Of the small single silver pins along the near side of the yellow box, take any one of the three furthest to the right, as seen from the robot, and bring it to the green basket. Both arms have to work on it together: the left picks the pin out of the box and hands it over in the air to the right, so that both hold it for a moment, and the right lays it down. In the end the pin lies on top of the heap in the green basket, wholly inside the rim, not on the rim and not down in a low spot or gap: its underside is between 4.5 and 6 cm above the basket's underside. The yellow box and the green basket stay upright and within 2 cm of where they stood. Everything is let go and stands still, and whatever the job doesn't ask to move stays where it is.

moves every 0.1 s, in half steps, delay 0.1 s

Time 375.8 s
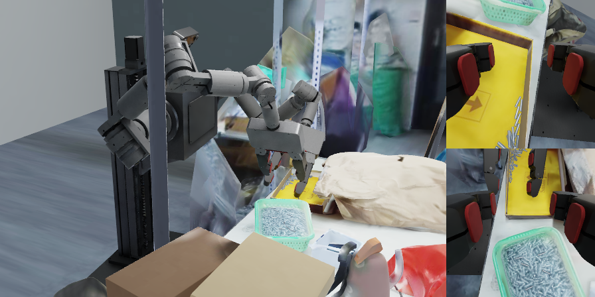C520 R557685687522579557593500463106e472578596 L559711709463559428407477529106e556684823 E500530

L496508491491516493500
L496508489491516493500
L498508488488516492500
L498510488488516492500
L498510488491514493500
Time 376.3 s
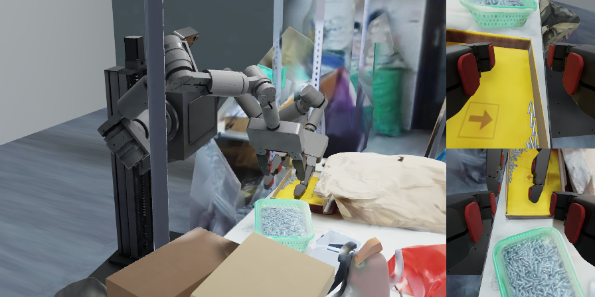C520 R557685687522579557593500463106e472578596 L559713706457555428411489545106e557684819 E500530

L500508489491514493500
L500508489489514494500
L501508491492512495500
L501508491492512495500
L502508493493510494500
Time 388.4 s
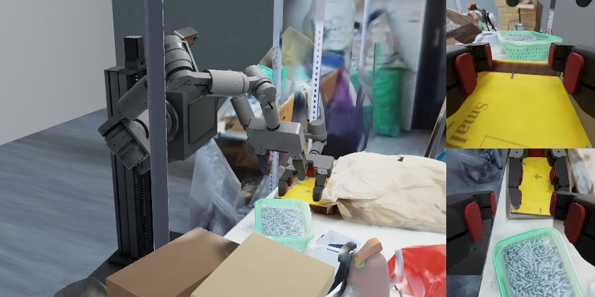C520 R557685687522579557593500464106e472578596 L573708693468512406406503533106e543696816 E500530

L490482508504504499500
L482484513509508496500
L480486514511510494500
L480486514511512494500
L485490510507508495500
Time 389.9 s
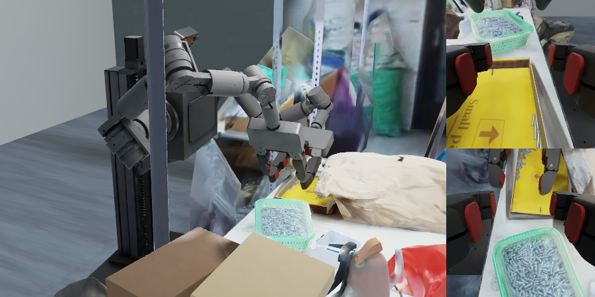C520 R557685687522579557593500464106e472578596 L564701706456543421414505551106e557683821 E500530

L498496524511504494500
L498500529513504495500
L500498528512504493500
L500498522511504494500
L500498522511504494500
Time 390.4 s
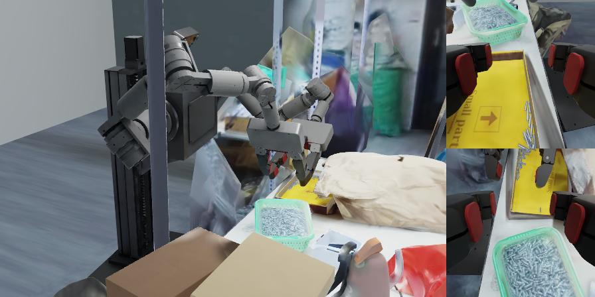C520 R557685687522579557593500464106e472578596 L563701712455553428416504555106e561678822 E500530

L499498526512504493500
L499498530512504493500
L498500529512504491500
L500500522511502494500
L500500523509504495500
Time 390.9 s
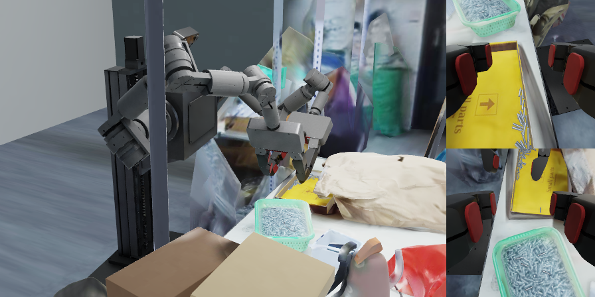C520 R557685687522579557593500464106e472578596 L563701719457563435418503558106e565671823 E500530

L502500527510504492500
L502500529512504491500
L502500527512504493500
L499500526511504494500
L502502527510504492500
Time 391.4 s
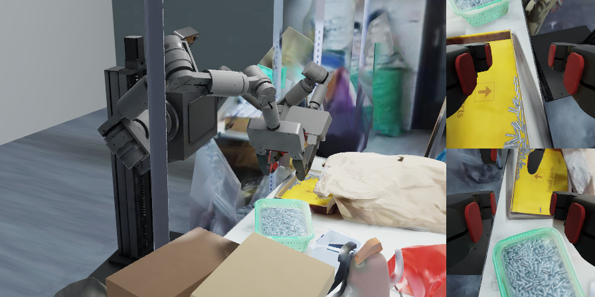C520 R557685687522579557593500464106e472578596 L563701726459571443421503561106e568666823 E500530

L502502527510502492500
L501502525509502495500
L500502523507502495500
L502502521507502495500
L501502519507502495500
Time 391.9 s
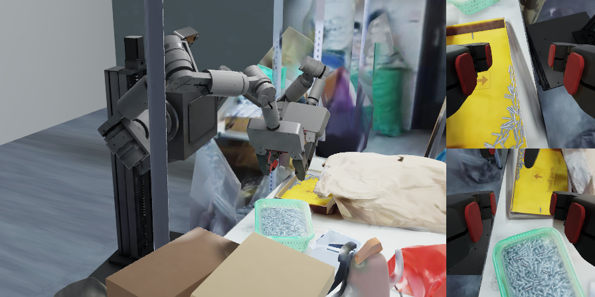C520 R557685687522579557593500464106e472578596 L564702733462577450423503563106e570662824 E500530

L499500515507502495500
L501504513505500496500
L500506511
L498508511504500499500
L497508510
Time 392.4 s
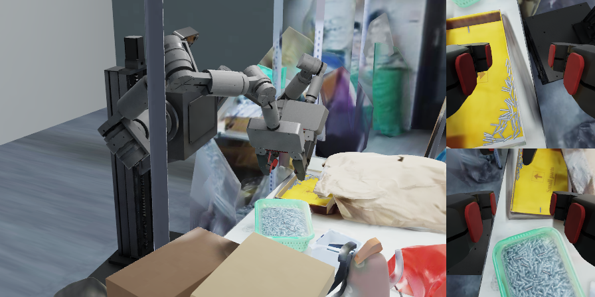C520 R557685687522579557593500464106e472578596 L564703736464581453423503564106e570661825 E500530

L498506507503500497500
L500504506
L500504506
L498506507502500499500
L498506505
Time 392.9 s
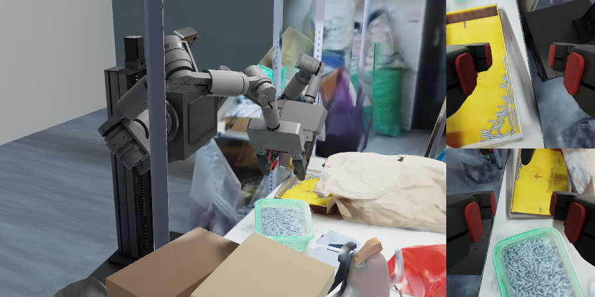C520 R557685687522579557593500464106e472578596 L564704738465582454424504564106e570661825 E500530

L500502504502498499500
L500502504
L500504504502500499500
L500504504
L500502504
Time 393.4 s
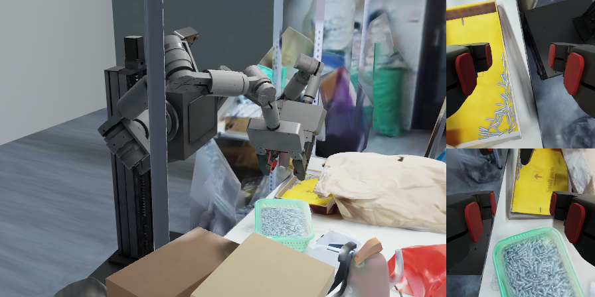C520 R557685687522579557593500464106e472578596 L564705739466583455423503564106e570661826 E500530

L500502504502500499500
L500502504
L499502503
L499504503502500499500
L500504504
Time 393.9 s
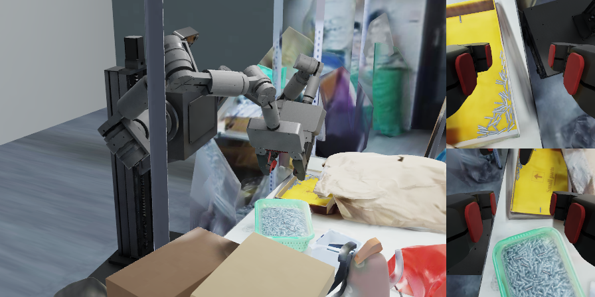C520 R557685687522579557593500464106e472578596 L563706740467584456423503564106e570661826 E500530

L500502504
L499502503502500499500
hold
hold
hold
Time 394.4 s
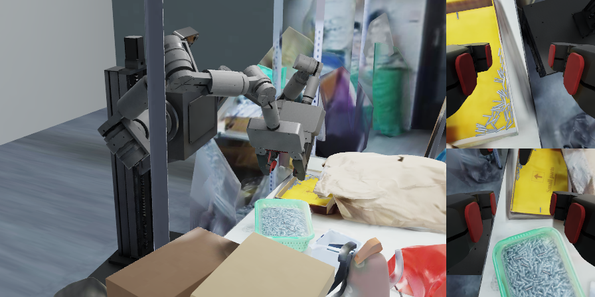C520 R557685687522579557593500464106e472578596 L563706741467584458423502564106e570661826 E500530

hold
L496510501
L495522504
L495520504
L493518503
L491518504
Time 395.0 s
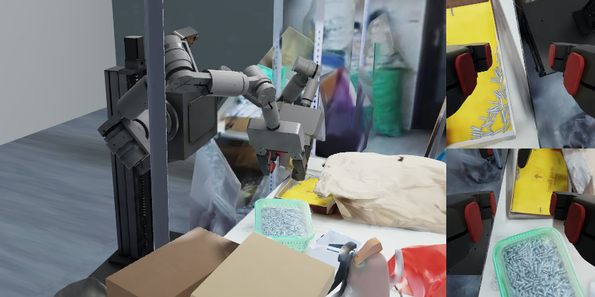C520 R557685687522579557593500464106e472578596 L562710741467584458424502564106e569664827 E500530

L493514503
L493508503
L491504504
L489502504
L488500502
